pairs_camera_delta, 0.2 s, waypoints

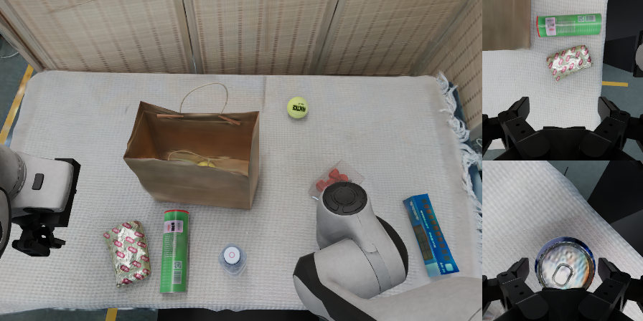R 226 245 791, 18 57 80, -72 64 -28, 85. L -310 98 577, -1 39 92, -1 92 -39, 85. Camera 906, 1 -39 -92

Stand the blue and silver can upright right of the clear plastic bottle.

R: position x=+0 y=-2 z=-4 rotation rx=+0.1 ry=-0.3 rz=-0.2 grip=+1 | L: position x=+0 y=+0 z=+1 rotation rx=-0.3 ry=+0.0 rz=-0.3
